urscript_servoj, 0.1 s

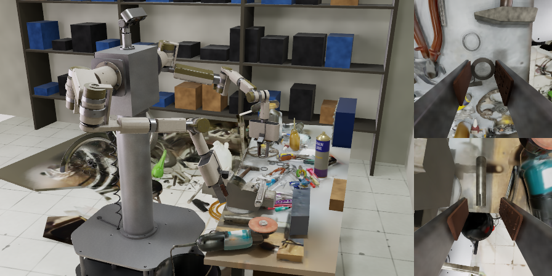R joints -12 42 -95 65 64 43, 554 -314 112, 39 6 -92, 17 -99 0, 46. L joints 14 66 -72 -80 81 50, 577 264 67, 1 0 -100, -99 15 0, 33. Camera 984 -1678 867, -32 88 -34, 94 34 0
servoj([-0.2167, 0.7286, -1.6659, 1.1354, 1.1126, 0.7451]) # right
rq_move(114) # right
servoj([0.2368, 1.1512, -1.2545, -1.3886, 1.4102, 0.8740]) # left
rq_move(155) # left

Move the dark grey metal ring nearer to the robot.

servoj([-0.2118, 0.7284, -1.6688, 1.1376, 1.1185, 0.7521]) # right
rq_move(115) # right
servoj([0.2352, 1.1511, -1.2537, -1.3918, 1.4160, 0.8707]) # left
rq_move(189) # left
